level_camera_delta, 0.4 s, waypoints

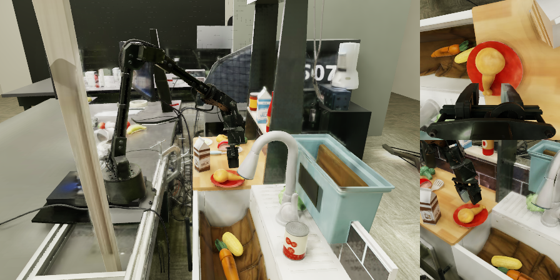R 59 350 704, 7 95 -32, 6 31 95, 31. Camera 543, -1 37 93, 100 2 0

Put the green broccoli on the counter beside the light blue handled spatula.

R513482599507443507501
